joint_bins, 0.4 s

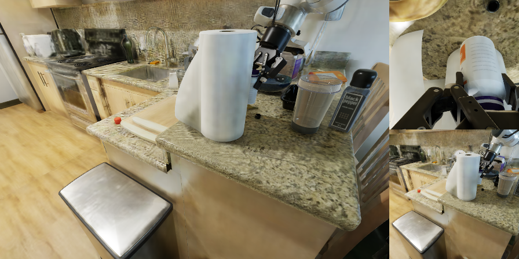R joints 2 22 -10 -90 38 107 -106, 679 51 125, 6 53 -85, -99 10 -1, 50. Camera 334 522 310, 69 -49 -53, -60 -80 -3

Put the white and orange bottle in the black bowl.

128 128 128 129 128 128 128 29
